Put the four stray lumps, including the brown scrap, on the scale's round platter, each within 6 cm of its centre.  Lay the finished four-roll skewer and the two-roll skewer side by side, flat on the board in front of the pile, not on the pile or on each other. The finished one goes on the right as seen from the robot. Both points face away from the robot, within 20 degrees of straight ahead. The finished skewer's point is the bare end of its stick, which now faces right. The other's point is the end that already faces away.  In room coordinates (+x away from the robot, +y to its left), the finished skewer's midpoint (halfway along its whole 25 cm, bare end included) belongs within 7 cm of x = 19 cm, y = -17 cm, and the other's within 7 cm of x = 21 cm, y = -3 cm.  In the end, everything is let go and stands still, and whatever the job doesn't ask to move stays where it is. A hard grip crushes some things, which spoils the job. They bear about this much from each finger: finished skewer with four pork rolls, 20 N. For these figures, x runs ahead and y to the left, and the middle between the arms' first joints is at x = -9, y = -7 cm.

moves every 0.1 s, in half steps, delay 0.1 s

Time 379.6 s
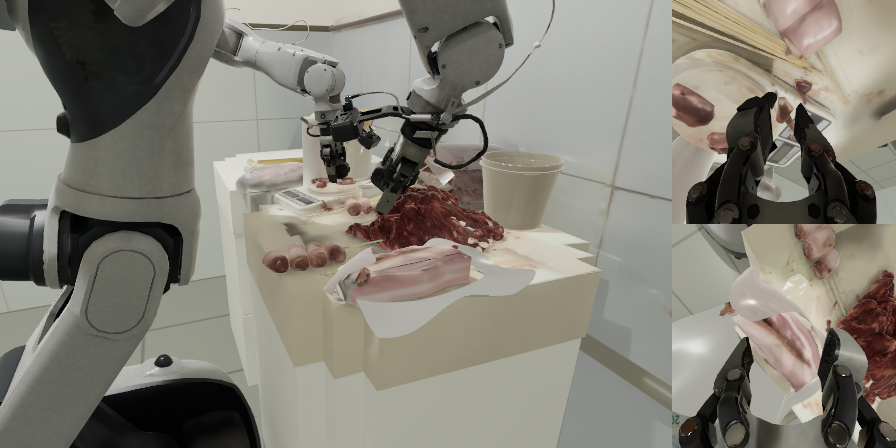C520 R521554409461588527516478596067e503446350 L505573522509600496459500409016e434485560

L522500557
L513500531
L508508520
L507516517
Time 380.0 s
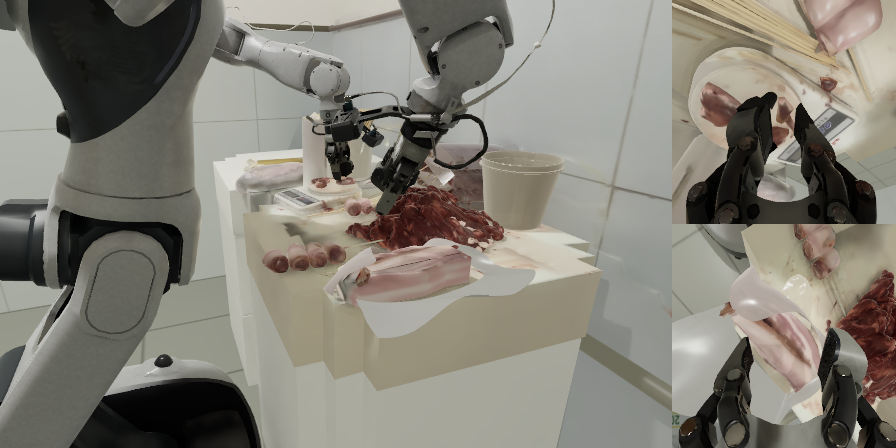C520 R521554409461588527516478596067e503446350 L508573530509600496459500409016e434485560

L507520517
L503516511
L502516505
L501516503
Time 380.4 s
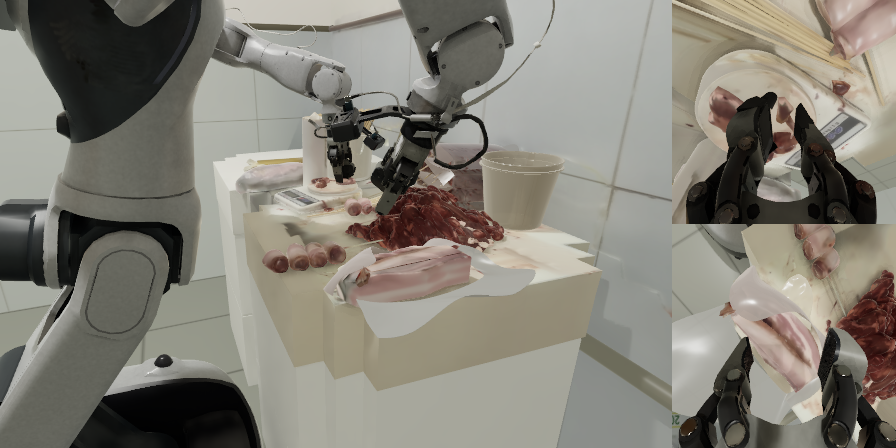C520 R521554409461588527516478596067e503446350 L510576533509599496460500409016e434486560

L501516503
L500514504
L500514504
L501514503
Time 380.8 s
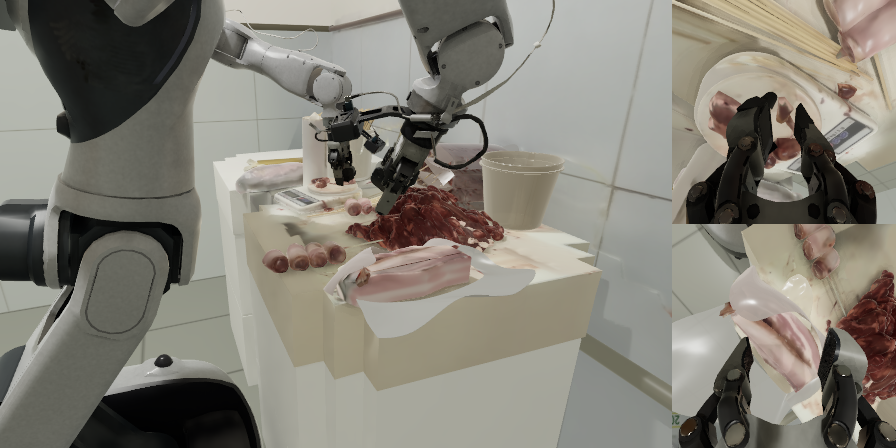C520 R521554409461588527516478596067e503446350 L510579534509599496460500409016e435487559

L500512500
L498506499500502500514
L498504499500502500508
L500502500500502500505
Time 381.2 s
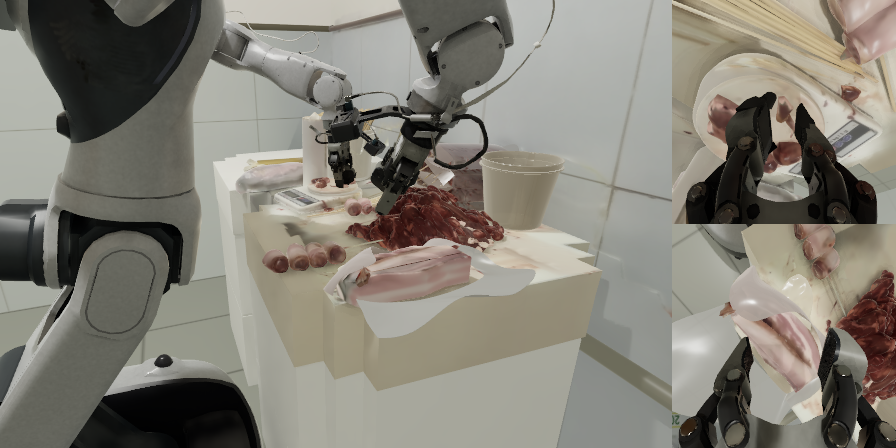C520 R521554409461588527516478596067e503446350 L510580535509599496459500409020e435487559

hold
hold
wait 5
L498474499
L497448501
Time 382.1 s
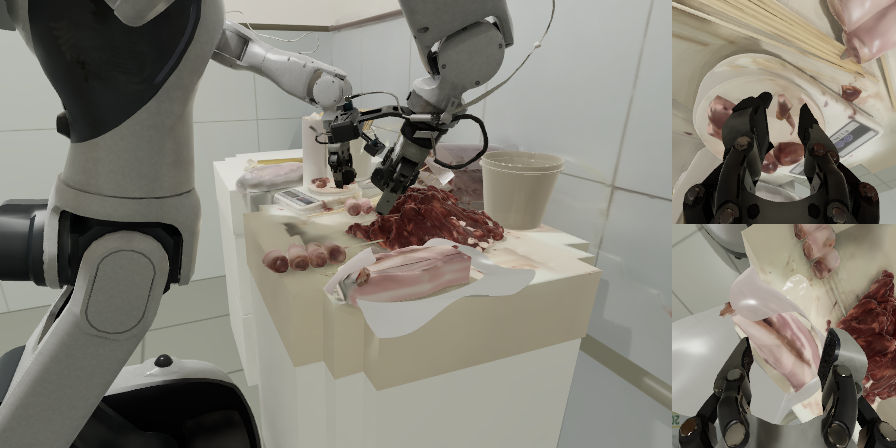C520 R521554409461588527516478596067e503446350 L510580535509600496458500409023e435487559

L508434493500492500506
L514438482499484502506
L518464469496476507517
L522488462497468510514
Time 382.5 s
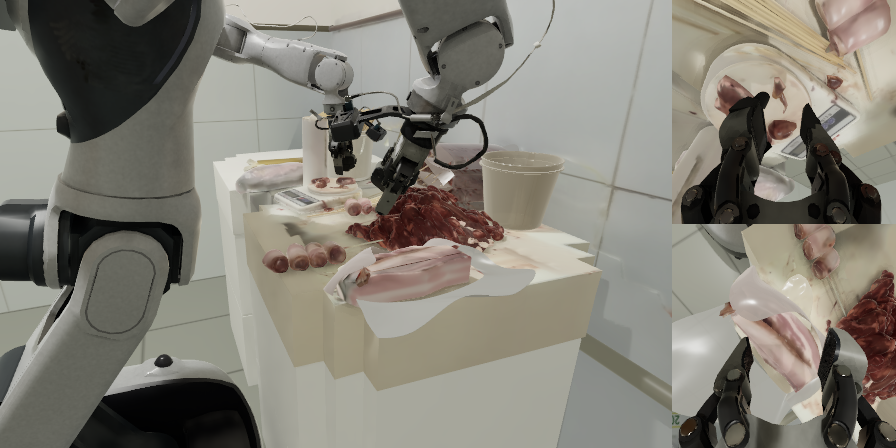C520 R521554409461588527516478596067e503446350 L510569532507600496467499406031e436484560

L524502454496464512522
L527504449496466512516
L526504450496466512522
L521504455497468510515
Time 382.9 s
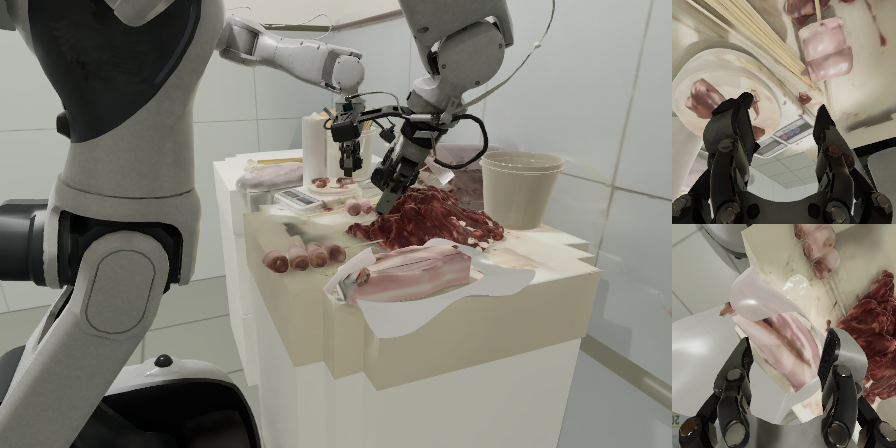C520 R521554409461588527516478596067e503446350 L515569523499600495492495400057e444486554

L515502472497480505509e529492479
L510502476497484505500e525486482
L513498484501482507500
L513500480499486506500
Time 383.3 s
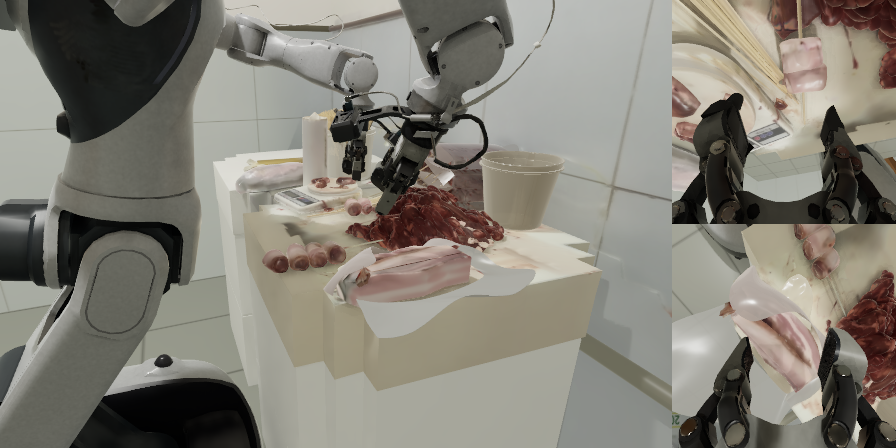C520 R521554409461588527516478596067e503446350 L518570517494600493511494401068e450486548

L510500485498488504500
L506498488499490502500
L505500487499492502500e514488491
L505500487498492504500e514484489
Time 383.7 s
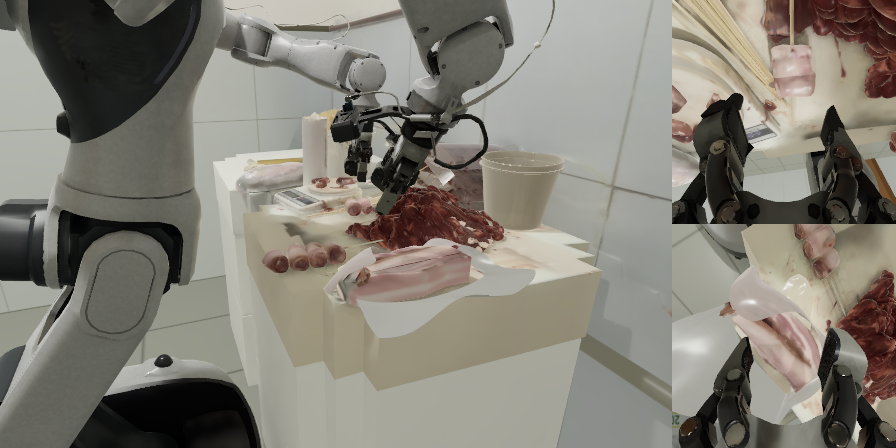C520 R521554409461588527516478596067e503446350 L520571513493599491518493402068e453486545

L507498495501492503500
L508498493501492503500
L505498491
L503498495
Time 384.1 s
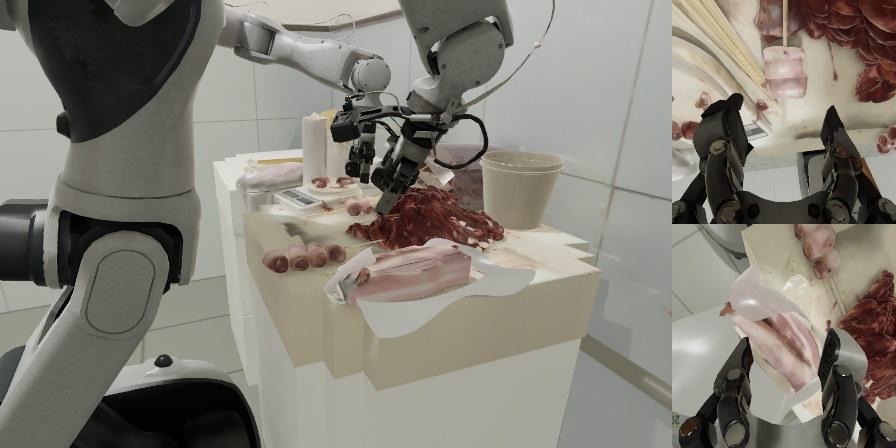C520 R521554409461588527516478596067e503446350 L521571512491599491522494403068e455484544

hold
hold
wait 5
L500518500
L499538497
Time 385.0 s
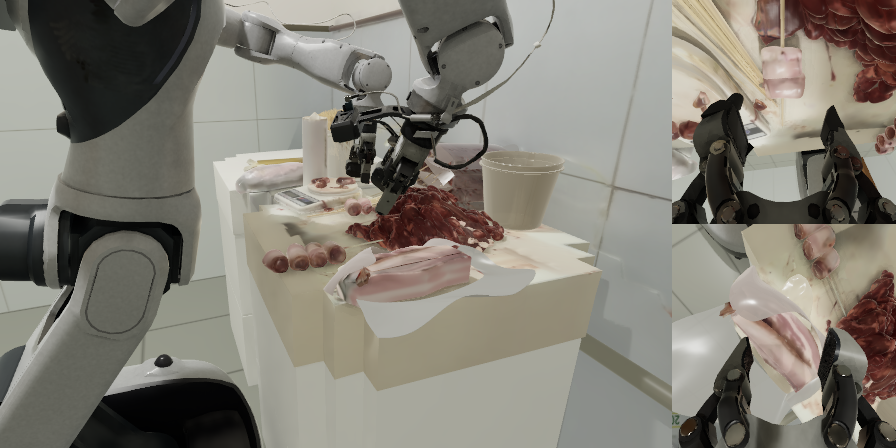C520 R521554409461588527516478596067e503446350 L521571512491599491523493403068e456485543

L496554495499502502500
L496558495
L495552497
L493546496
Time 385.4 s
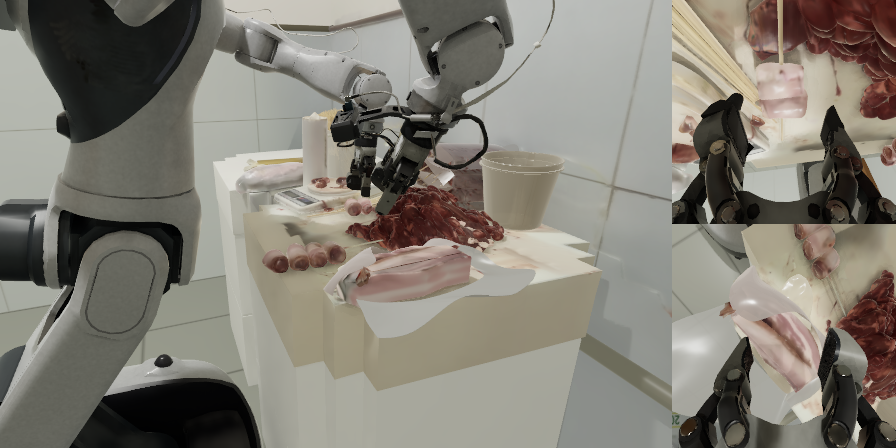C520 R521554409461588527516478596067e503446350 L521582511491599491522493403068e457490540

L495540497
L495538497
L496524500500502500461
L497510501500502500461
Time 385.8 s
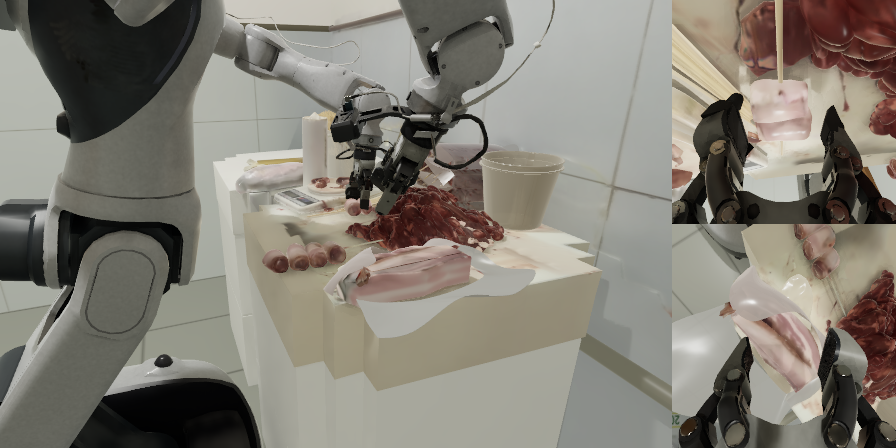C520 R521554409461588527516478596067e503446350 L520588510491599491522493403056e457493537

L499502502501500498474
L499502502501500498485
L499502502500500500485
L499502502500500500485
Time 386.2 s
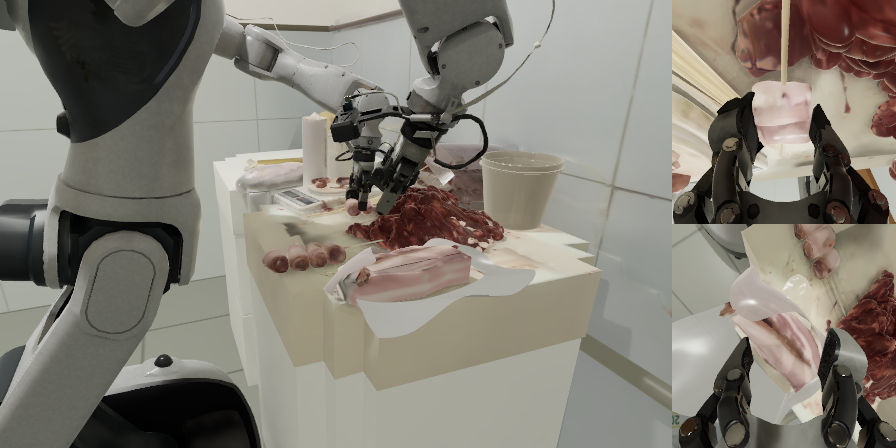C520 R521554409461588527516478596067e503446350 L520588510491599491521493403046e457493538

L494480499
L488456496
L493444496
L495446497
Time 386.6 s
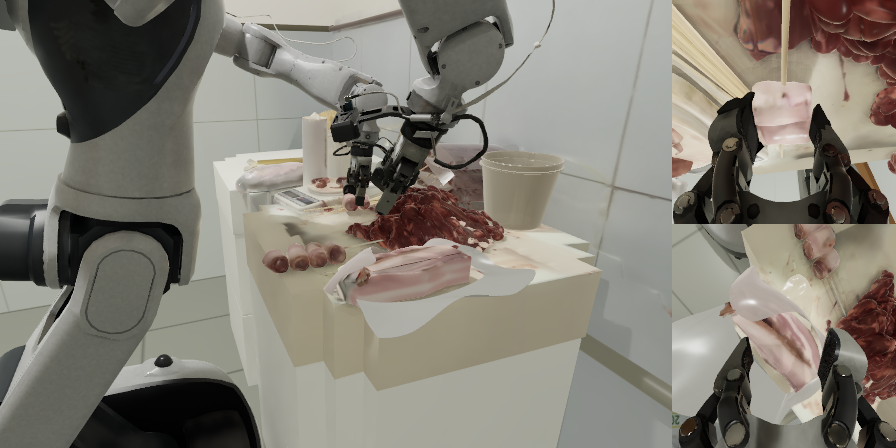C520 R521554409461588527516478596067e503446350 L519583510491599491522493403046e456491540

L496468498
L501488498
hold
hold
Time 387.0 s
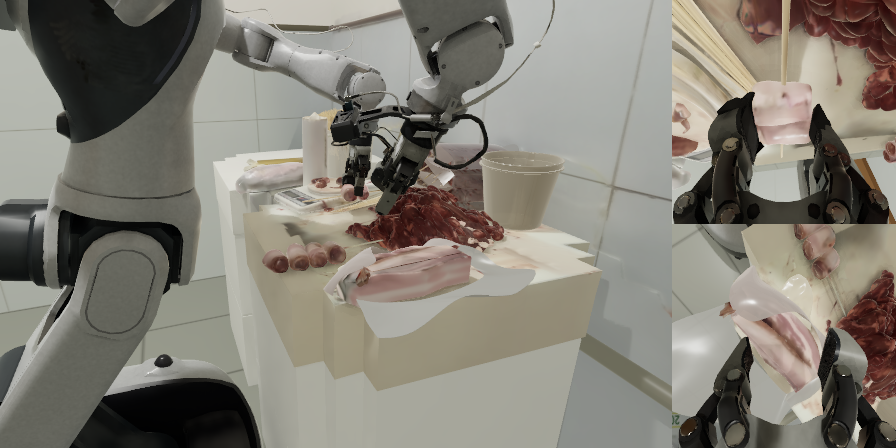C520 R521554409461588527516478596067e503446350 L518578510491599491521493403046e454488543

L485492481497496501490
L471486460496490500490
L461488446491488500490
L456492441489488499490
L456494446489490499490
